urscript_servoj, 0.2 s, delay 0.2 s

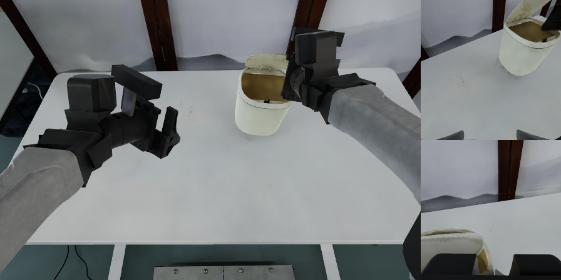R joints 13 115 96 -14 16 14, 555 -160 178, 85 -9 -51, -14 -99 -7, 7. L joints -6 88 66 -12 24 15, 420 143 182, 70 -49 -52, -57 -82 1, 73. Camera 61 23 644, 59 3 -80, 1 -100 -2
servoj([0.2263, 2.0030, 1.6786, -0.2445, 0.2835, 0.2527]) # right
rq_move(230) # right
servoj([-0.1132, 1.5400, 1.1519, -0.2179, 0.4129, 0.2657]) # left
rq_move(5) # left

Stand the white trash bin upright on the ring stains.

servoj([0.2221, 2.0230, 1.6794, -0.2645, 0.2748, 0.2850]) # right
rq_move(255) # right
rq_move(3) # left
